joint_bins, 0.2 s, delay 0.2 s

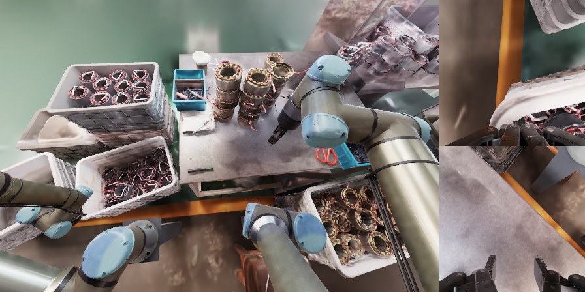R joints 75 -114 122 -99 -90 -60, 341 -266 984, 0 -1 -100, -71 70 -1, 48. L joints 149 -26 115 -180 -90 144, 133 799 442, 1 1 -100, 100 10 1, 0. Camera 73 7 1496, 42 -8 -90, -7 -100 5

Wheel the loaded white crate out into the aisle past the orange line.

128 128 128 128 128 128 141 130 128 131 125 128 129 0
